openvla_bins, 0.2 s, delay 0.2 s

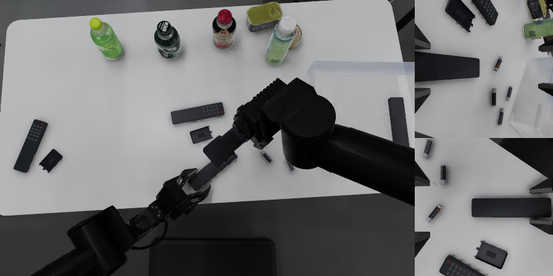R 104 -13 744, 2 20 98, -64 -75 16, 56. L -21 116 825, 65 -42 63, 64 75 -16, 49. Camera 853, -2 -20 -98

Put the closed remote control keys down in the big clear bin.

102 151 133 128 128 128 134 99 121 106 128 128 126 130
